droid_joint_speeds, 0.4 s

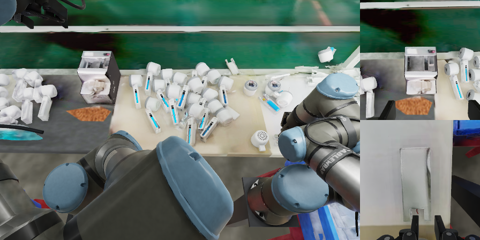R joints -75 -50 -156 -62 91 106, 212 -377 55, 0 0 -100, -100 2 0, 23. L joints -46 -53 -111 -86 71 41, 370 350 413, 48 -2 -88, -1 -100 2, 88. Camera -118 6 753, 51 0 -86, 0 -100 0

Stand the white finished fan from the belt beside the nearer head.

[-0.49, -0.85, 0.45, 0.53, -0.21, 0.17, 0.28, 0.00, 0.00, 0.00, 0.00, 0.00, 0.00, 0.00]
